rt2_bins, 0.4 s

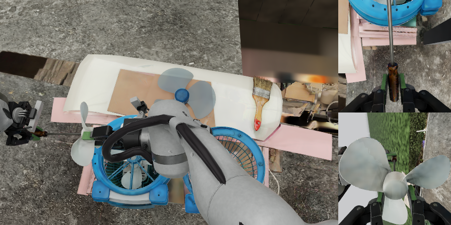R 370 249 333, 0 95 -30, 1 -30 -95, 39. L 383 431 284, 0 -30 -95, -100 0 0, 19. Camera 78 -7 1261, 39 5 -92, 12 -99 0

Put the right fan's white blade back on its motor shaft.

0 129 93 137 123 126 129 255 128 128 128 128 128 128 254
